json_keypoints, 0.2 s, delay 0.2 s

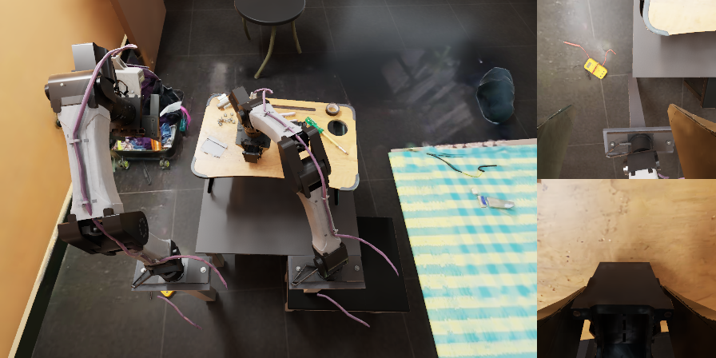R 421 -6 40, 35 -5 -94, -17 -99 -1, 68. L 278 271 301, 45 -2 -89, -3 -100 1, 87. Camera -153 -33 892, 46 -2 -89, -1 -100 2
{"right": {"points": [379.3, 0.6, 152.9, 428.2, 37.9, 40.8, 413.3, -49.0, 40.0]}, "left": {"points": [223.7, 273.3, 408.5, 276.3, 217.7, 301.7, 279.3, 324.6, 301.1]}}

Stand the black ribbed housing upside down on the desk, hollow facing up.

{"right": {"points": [378.8, 0.1, 136.7, 422.7, 16.9, 23.9, 415.1, -29.5, 23.8]}, "left": {"points": [223.6, 273.2, 408.7, 276.4, 217.6, 302.0, 279.4, 324.5, 301.3]}}
